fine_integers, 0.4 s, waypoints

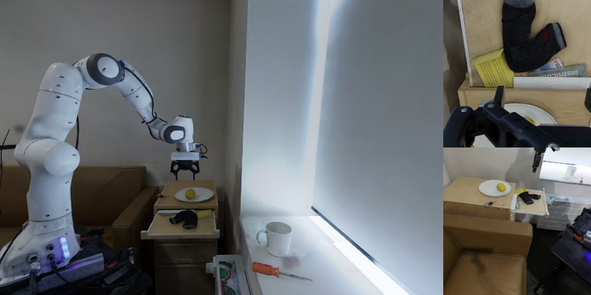R 593 6 396, 9 8 -99, -66 75 1, 89. Camera -200 -848 732, 79 60 -13, 61 -79 2
59338,609,39578,-10602,28365,728,8880

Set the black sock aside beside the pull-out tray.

59077,-3431,23946,-11057,29279,105,8880
